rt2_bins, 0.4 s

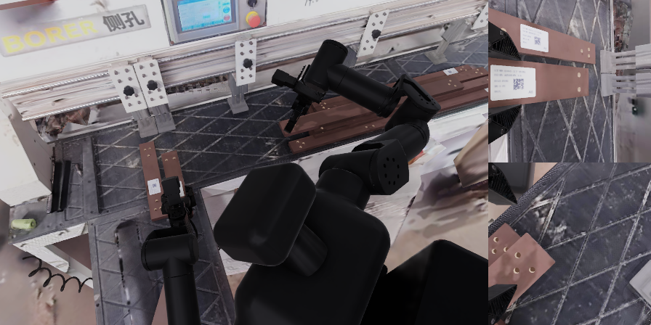R 282 -563 121, 21 3 -98, 14 -99 0, 95. L 471 -125 67, 63 -52 -58, -64 -77 1, 57. Camera -1 179 1032, 30 -46 -84, -83 -55 0

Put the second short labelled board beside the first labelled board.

0 128 128 128 128 128 128 29 158 88 102 128 128 128 165
